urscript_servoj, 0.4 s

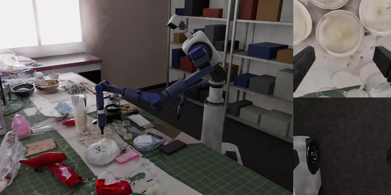R joints -96 78 100 -103 20 46 -8, 270 -432 -267, 24 -2 -97, -1 -100 2, 82. L joints -8 67 -53 -50 -43 96 -33, 715 563 55, 0 0 -100, 39 -92 0, 60. Base. Head 26 61. Camera 178 2027 839, 16 -93 -34, -99 -17 0
servoj([-1.6673, 1.3578, 1.7527, -1.7988, 0.3419, 0.8041, -0.1432]) # right
rq_move(0) # right
servoj([-0.1356, 1.1721, -0.9294, -0.8723, -0.7433, 1.6798, -0.5705]) # left
rq_move(67) # left
set_base([0.000, 0.000, 0.0000])
set_head([0.4536, 1.0632])

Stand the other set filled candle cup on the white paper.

rq_move(3) # right
servoj([-0.1338, 1.1698, -0.9300, -0.8677, -0.7433, 1.6794, -0.5676]) # left
rq_move(69) # left
set_base([0.000, 0.000, 0.0005])
set_head([0.4523, 1.0620])
